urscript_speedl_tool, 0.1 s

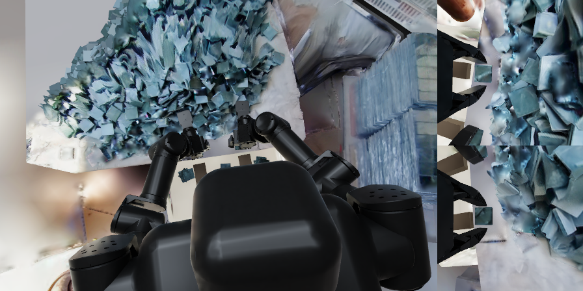R 95 1158 297, -1 100 4, 100 1 6, 59. L -88 1159 271, 1 100 10, 96 -3 29, 60. Camera 1166, 0 97 25, 100 0 0

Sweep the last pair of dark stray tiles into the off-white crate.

speedl(in_tool([-0.012, 0.027, -0.011, 0.06, -0.03, -0.27]), a=5) # right
rq_move(122) # right
speedl(in_tool([-0.002, 0.015, -0.004, 0.05, 0.03, -0.08]), a=5) # left
rq_move(118) # left
